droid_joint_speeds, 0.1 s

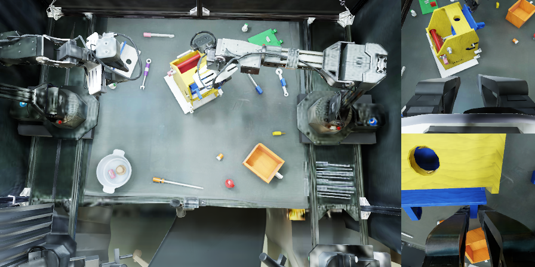R joints -10 10 -4 1 84 50, 59 -67 197, -1 -1 -100, 52 -86 1, 8. L joints 5 -41 27 3 62 -4, 38 196 322, 9 -63 -77, -99 -13 -1, 21. Camera -267 -11 1064, 19 0 -98, 2 -100 1

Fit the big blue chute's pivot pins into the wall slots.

[0.02, 0.02, 0.01, -0.04, 0.06, -0.02, 1.00, 0.00, 0.00, 0.00, 0.00, 0.00, 0.00, 0.68]
